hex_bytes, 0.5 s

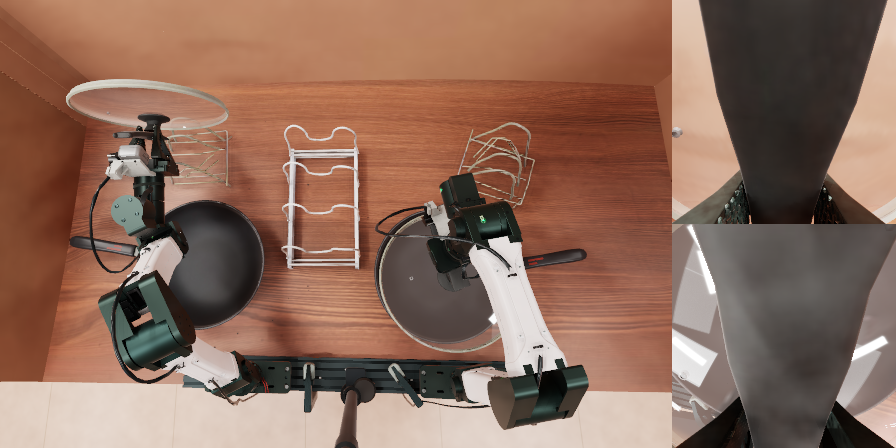R 193 839 113, -1 100 -8, 94 3 34, 34. L -421 745 363, -1 -19 98, 100 0 2, 34. Camera 1019, -5 98 22, 100 5 0

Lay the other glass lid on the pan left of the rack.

8807F591F78D95E810FFF8998168447EE78A815FFF
